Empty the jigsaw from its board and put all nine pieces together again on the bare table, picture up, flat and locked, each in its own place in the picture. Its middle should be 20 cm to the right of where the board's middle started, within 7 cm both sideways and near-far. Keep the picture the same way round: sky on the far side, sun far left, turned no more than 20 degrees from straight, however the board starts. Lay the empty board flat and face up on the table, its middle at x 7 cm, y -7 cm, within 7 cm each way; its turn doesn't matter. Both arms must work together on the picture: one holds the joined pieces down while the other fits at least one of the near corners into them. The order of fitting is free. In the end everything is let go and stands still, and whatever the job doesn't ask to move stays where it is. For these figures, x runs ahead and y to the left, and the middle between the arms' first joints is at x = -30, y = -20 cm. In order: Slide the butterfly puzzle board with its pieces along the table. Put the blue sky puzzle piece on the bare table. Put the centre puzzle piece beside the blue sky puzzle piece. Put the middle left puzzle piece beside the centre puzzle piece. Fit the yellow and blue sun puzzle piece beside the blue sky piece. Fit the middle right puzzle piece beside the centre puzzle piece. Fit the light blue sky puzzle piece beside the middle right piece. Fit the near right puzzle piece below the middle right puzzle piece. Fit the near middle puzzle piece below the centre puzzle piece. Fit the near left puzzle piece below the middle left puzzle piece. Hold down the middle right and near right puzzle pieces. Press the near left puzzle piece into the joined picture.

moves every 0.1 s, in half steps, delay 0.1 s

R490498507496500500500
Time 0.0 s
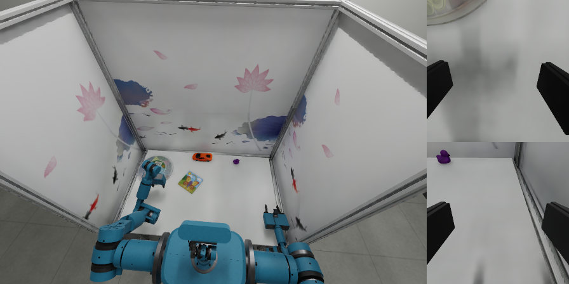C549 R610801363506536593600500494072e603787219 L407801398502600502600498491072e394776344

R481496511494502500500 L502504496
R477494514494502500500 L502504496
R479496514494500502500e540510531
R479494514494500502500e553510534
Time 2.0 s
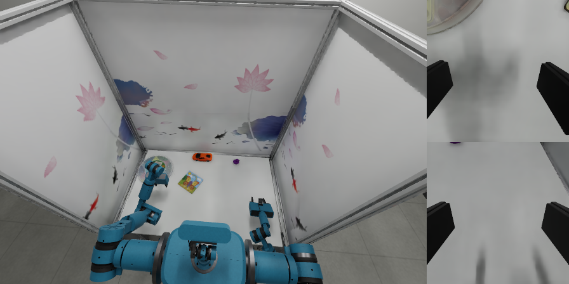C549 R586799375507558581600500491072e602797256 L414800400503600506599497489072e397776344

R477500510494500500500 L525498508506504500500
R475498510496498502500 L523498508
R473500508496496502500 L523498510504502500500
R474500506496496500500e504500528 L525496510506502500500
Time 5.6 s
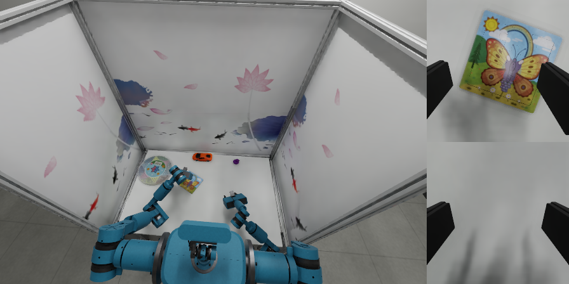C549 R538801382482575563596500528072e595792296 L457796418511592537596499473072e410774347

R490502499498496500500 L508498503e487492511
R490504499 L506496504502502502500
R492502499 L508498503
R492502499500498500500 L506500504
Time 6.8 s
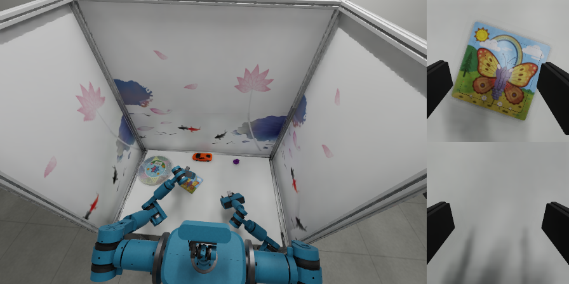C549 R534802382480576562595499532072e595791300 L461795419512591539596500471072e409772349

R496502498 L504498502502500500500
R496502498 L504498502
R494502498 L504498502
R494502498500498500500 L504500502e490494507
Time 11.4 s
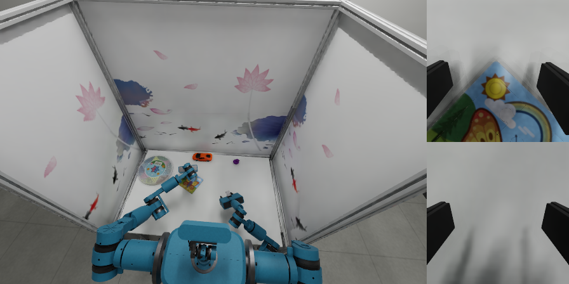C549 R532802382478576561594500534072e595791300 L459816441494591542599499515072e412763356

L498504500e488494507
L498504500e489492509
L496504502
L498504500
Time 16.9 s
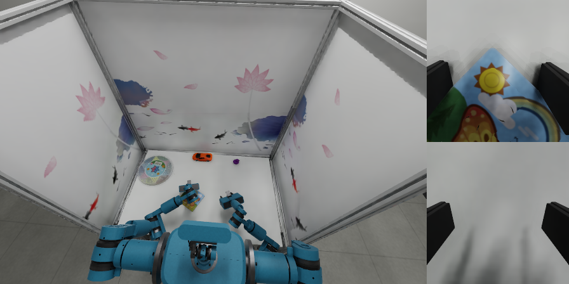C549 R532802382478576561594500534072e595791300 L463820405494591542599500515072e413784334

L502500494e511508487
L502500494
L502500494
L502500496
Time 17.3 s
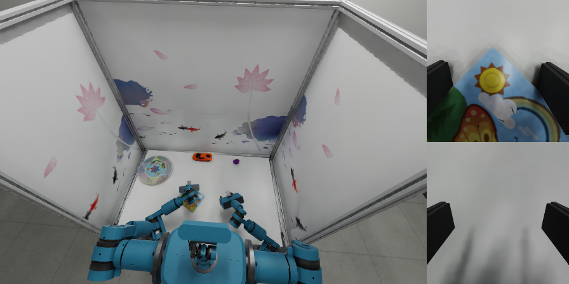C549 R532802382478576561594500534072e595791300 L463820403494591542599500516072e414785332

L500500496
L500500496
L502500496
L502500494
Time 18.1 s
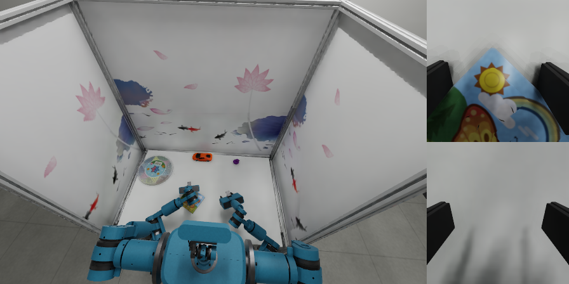C549 R532802382478576561594500534072e595791300 L464820401494591542599500515072e414785331

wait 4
L500498504
L499496510
L498486506
L500478502
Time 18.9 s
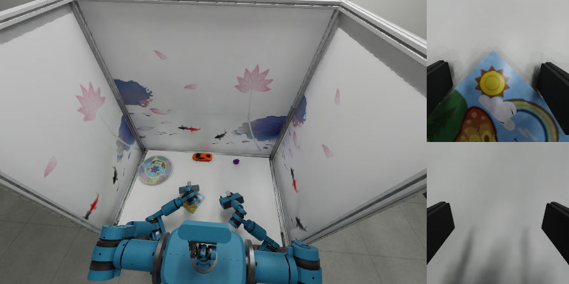C549 R532802382478576561594500534072e595791300 L463819402493591542599500516072e414785332

R488500497498496500500 L502486502500504500460
R475500494 L504494500500508500460
R473500494500496500500 L504496500498510500460
R471500492500494500500 L504496500498510500466
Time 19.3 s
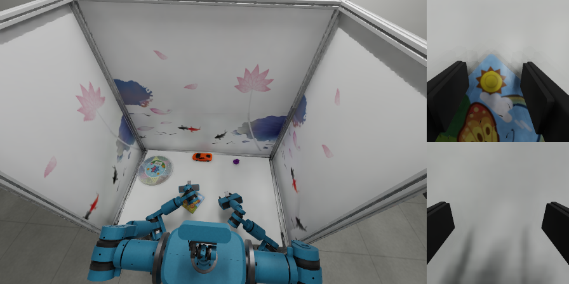C549 R528803381477577560593500536072e593791301 L465817402496591541599500511029e414784333

R473500492500494500500 L504496500500508500481
R473502494500494500500e499496508 L504496500500508500492
R473502494e501496510 L504496498498510500500
R473500494502496500500 L504498498498510500500
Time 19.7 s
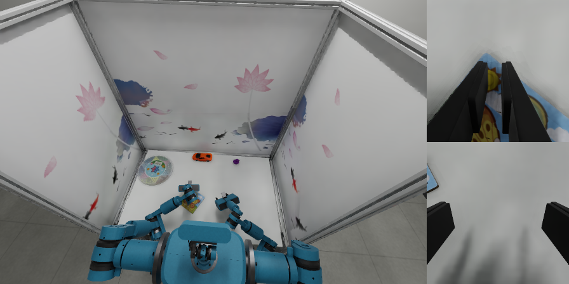C549 R522803379474577559592500540072e591790302 L466816402499591541600500503010e413784334

R473500494502494500500 L504498500500510500500e504504494
R473500492500494500500 L504498500500510500500e505504492
R473500492500494500500 L506498498498508500500
R473500494500494500500 L506498498498508500500
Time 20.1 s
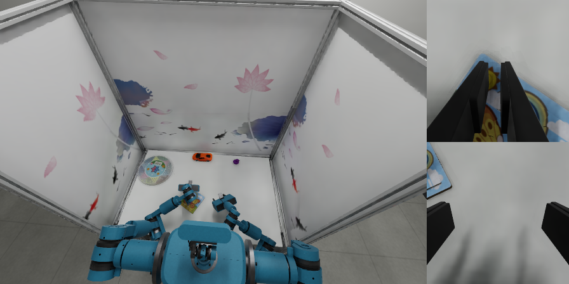C549 R517803378472576558590500543072e590789303 L466816401501592540600500496009e413784334

R473502494e497492516 L506498498500510500500
R473500494500496500500e499492518 L506498498500510500500
R473500494500494500500 L504498498498510500500
R473500492500494500500 L504498500498510502500
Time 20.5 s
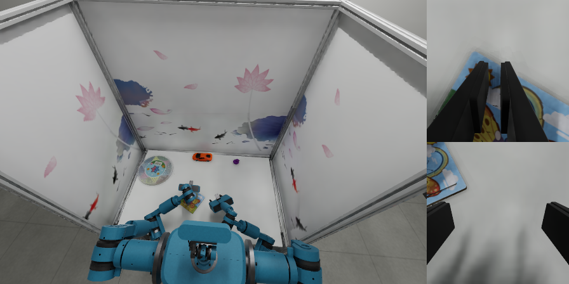C549 R511803376470576557588500547072e588788305 L468815400504592539599500489009e412784334

R473502492500494500500 L506498500500508502500
R473502494 L506498498500508500500e504504494
R473500494500496500500e500490520 L504500498500510500500e504504494
R471500492500494500500e504488526 L506500498498510500500
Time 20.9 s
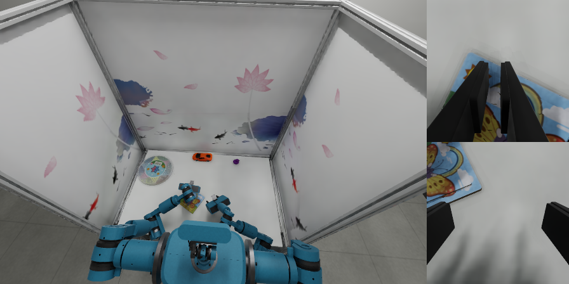C549 R504804374467576556586500551072e586787307 L469815400507592538598501481009e411784335

R476500496502494500500 L506498498498510500500
R473502494500494500500 L506498500500508500500
R473502492500494500500 L504500498500508500500
R473502492 L504500498498510500500
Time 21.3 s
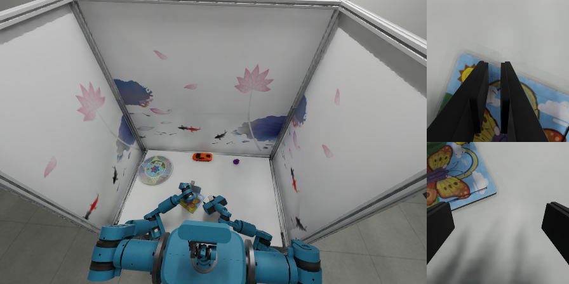C549 R499804373465576555584500554072e585786310 L470815400509592537597500475009e411783335

R473502494500496500500e498488522 L506500498498510500500
R473502494500494500500e500484528 L506498500500510500500
R476502496500494498500 L504500500500510500500e504502496
R475502494500494500500 L504500500500508500500e508502495
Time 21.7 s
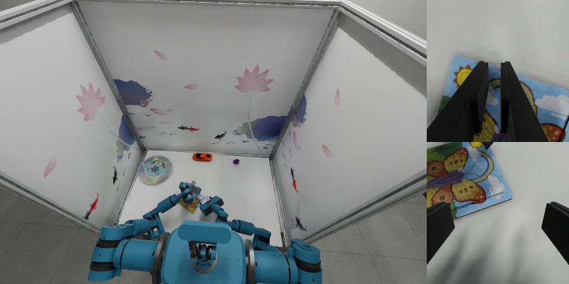C549 R493805372463576553582500557072e583784313 L471815399512593535594501467009e410783336

R473500492 L506500498498508500500
R473504492500496500500e493488519 L506500498498510500500
R471504492500494500500e498484524 L506500498500510500500
R476504496500494498500 L504500498500508500500
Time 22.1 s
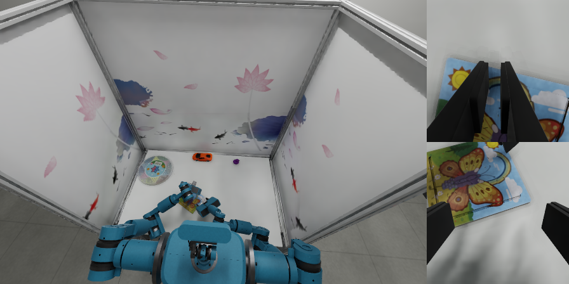C549 R488805370461576552580500560072e581782315 L473815399514593534592500461009e410783336

R475504494500494500500 L504500498498508502500
R473502494 L506500498498510502500
R473504494500496500500 L506500500500510500500
R475508492500494500500e498486522 L504502500500508500500
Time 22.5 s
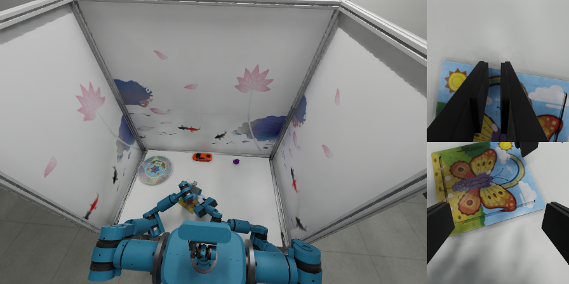C549 R482806369459576550578500563072e579781317 L474815398516593532589500455009e410782337

R481512493500494500500e504484524 L504502500498508500500e506502496
R486510497 L504502498498508500500e506502496
R486510495500496500500 L506500498500506500500
R486510495 L502500500500506500500
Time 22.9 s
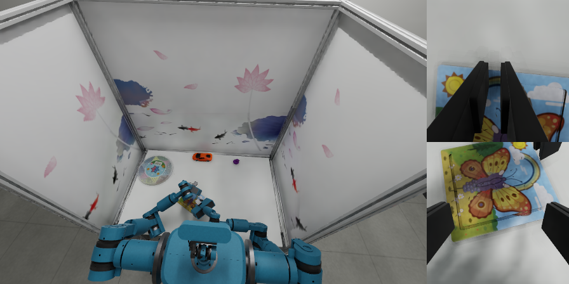C549 R478809368457576549575500566072e579779319 L475815398518594530586500450009e409782337

R488508497e499488516 L502502500500506500500
R488506495500498498500e500486520 L502502500500506500500
R490506499500496498500
R492506499 L502500500500504500500
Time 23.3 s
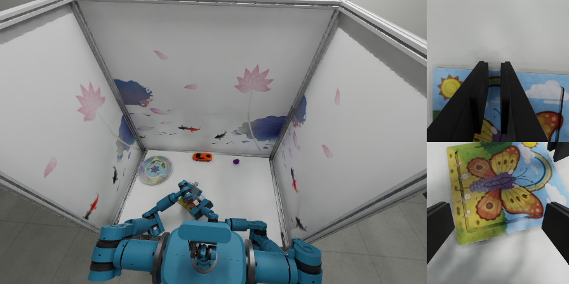C549 R475811367457577548574500567072e578777321 L476815397519594529584500446009e409782337

R492506497500498500500
R492506497 L500502500500504500500
R494504498500498500500e505488516 L502502500
R494504498e506486520 L500500500498502502500e508502497
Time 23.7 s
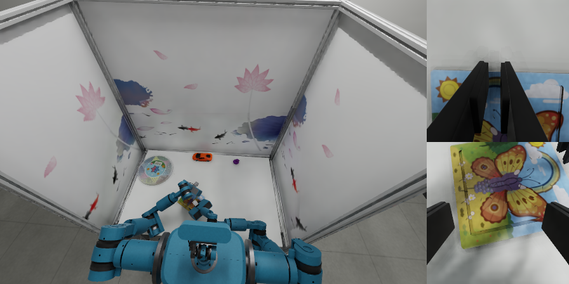C549 R473812366456577547573500568072e578777322 L476816397520594529583499444009e408782337

hold
R500502500 L504500500
R500504500 L502502498
R500506500 L500502498
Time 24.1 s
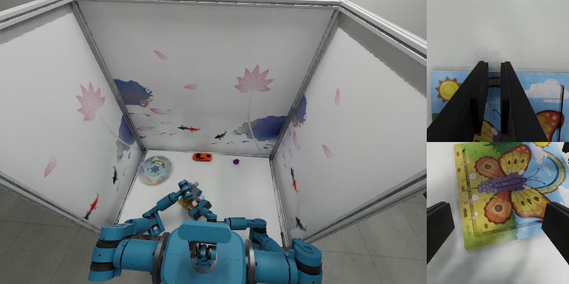C549 R473812366456577547573500569072e578775324 L476816397520594528583500443009e409782337

R500506500e509492513 L502504500
R502504502e509488517
R502504502 L502502498
R502504500
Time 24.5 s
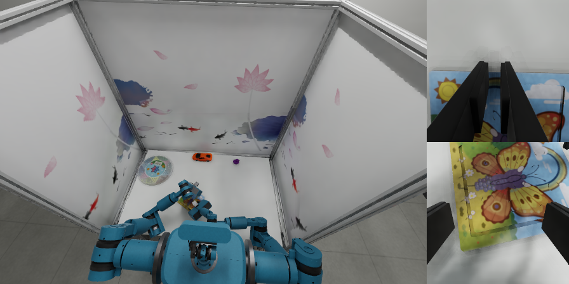C549 R474813367456577547573500568072e579774325 L476816397520594528583500444009e409782337

R502504502 L502502498
R500504502 L502502500
R502506500 L502504500
R502506500e507492512
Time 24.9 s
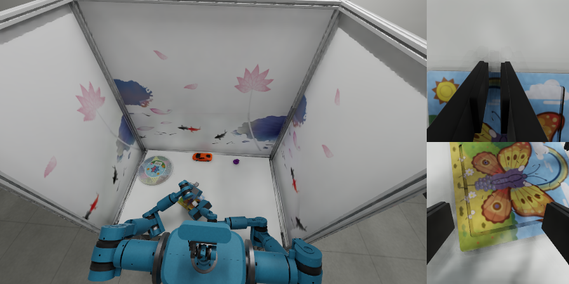C549 R474814367456577547573500569072e580774326 L476817397520594528583500444009e409782337

R500504500e507490515 L502502498
R502502502
hold
hold
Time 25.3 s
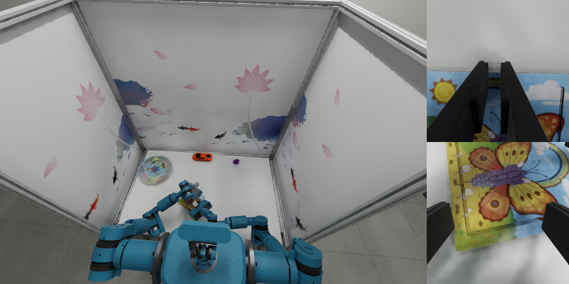C549 R474815367456577547573500568072e580773327 L477817397520594528583500443009e409782337

hold
hold
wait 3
R500504500
R498508500
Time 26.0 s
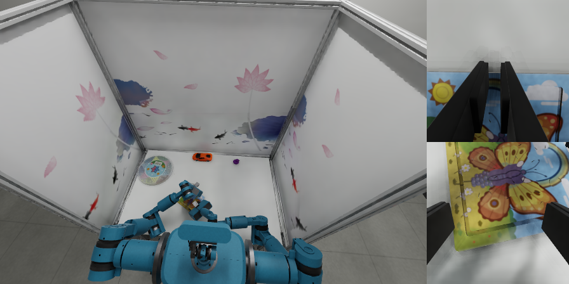C549 R474815367456577547573500568072e580773327 L477817397520594528582500443009e410782337

R500508500
R500508500
R500506500
R500506500e505494510
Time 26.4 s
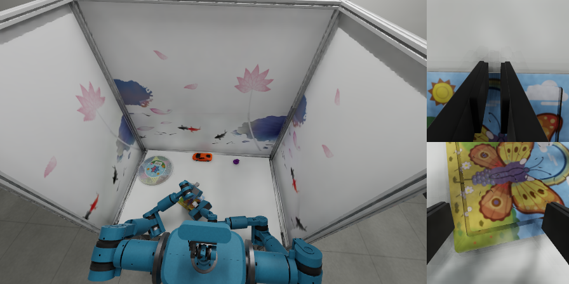C549 R474817367456577547573500569072e581773327 L477817397520594528582500443009e410782337

R500506500e505492512
hold
R500502502
R500504500
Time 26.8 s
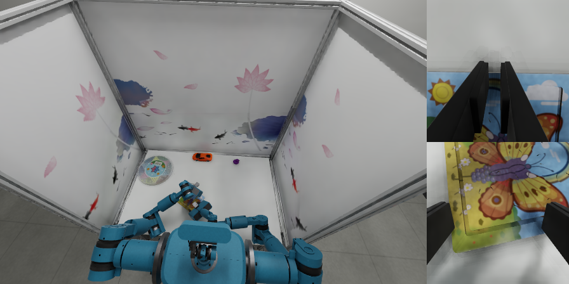C549 R474818367456577547573500569072e581773327 L477817397520594528582500443009e410782337

R500506500
hold
hold
R500504500
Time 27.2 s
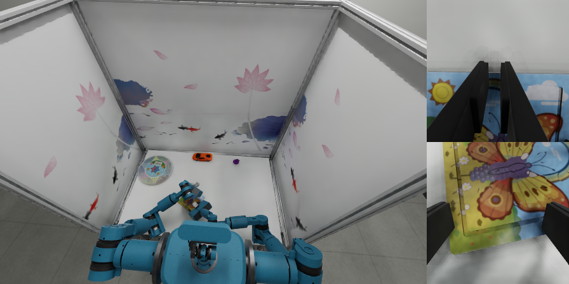C549 R474818367456577547573500569072e581772328 L477817397520594528582500443009e410782337

R500506500e505494510
R500504500e505492512
R502504500
R502506500
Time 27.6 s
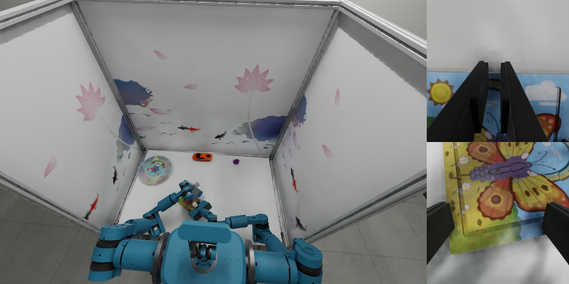C549 R473818367455576547573500568072e581772329 L477817397520594528582500443009e410782337

hold
hold
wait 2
L500504500
L502504500
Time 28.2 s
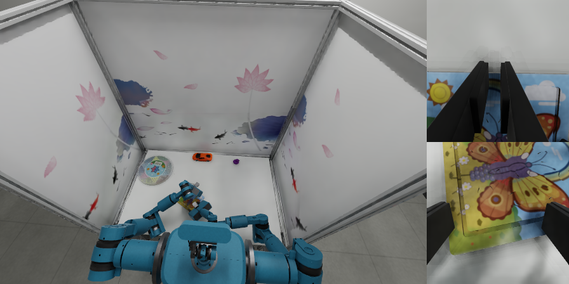C549 R473818367455576547573501568072e581772329 L477817397519594528582500443009e410782337

L502504498
L502504500
L502504500
L502504500
